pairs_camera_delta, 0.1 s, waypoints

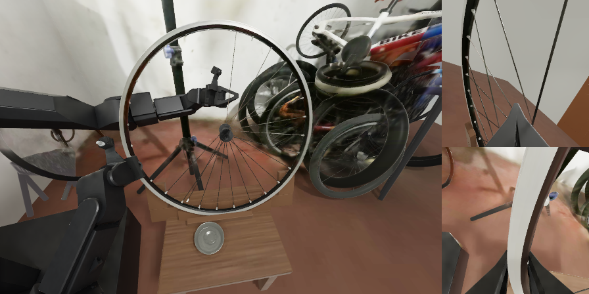R -277 63 511, -8 -10 99, 93 -38 4, 21. L 49 -172 524, 82 14 -55, -56 6 -83, 0. Camera 588, 2 -76 -65

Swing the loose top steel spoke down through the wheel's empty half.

R: position x=-2 y=+1 z=+2 rotation rx=-0.2 ry=+0.1 rz=-0.8 grip=-16 | L: position x=-52 y=-2 z=-9 rotation rx=+0.7 ry=+8.7 rz=+0.4
